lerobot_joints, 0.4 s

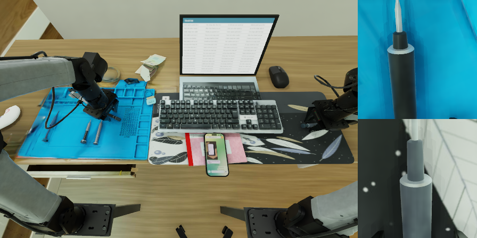R joints -30 113 75 -51 0 55, 310 -476 13, 1 -1 -100, -100 -9 -1, 38. L joints -5 111 71 -50 0 -70, 341 267 16, 1 -1 -100, 90 -43 1, 39. Camera 56 -5 551, 45 2 -89, 2 -100 -1
{"right_j1.pos": -29.6, "right_j2.pos": 113.5, "right_j3.pos": 75.0, "right_j4.pos": -51.0, "right_j5.pos": 0.1, "right_j6.pos": 55.1, "right_grip.pos": 38, "left_j1.pos": -5.2, "left_j2.pos": 110.7, "left_j3.pos": 71.2, "left_j4.pos": -50.2, "left_j5.pos": 0.3, "left_j6.pos": -69.7, "left_grip.pos": 40}

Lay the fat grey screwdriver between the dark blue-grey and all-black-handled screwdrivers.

{"right_j1.pos": -29.5, "right_j2.pos": 113.5, "right_j3.pos": 75.0, "right_j4.pos": -51.0, "right_j5.pos": 0.1, "right_j6.pos": 55.1, "right_grip.pos": 39, "left_j1.pos": -5.2, "left_j2.pos": 110.7, "left_j3.pos": 71.2, "left_j4.pos": -50.1, "left_j5.pos": -0.2, "left_j6.pos": -69.9, "left_grip.pos": 41}
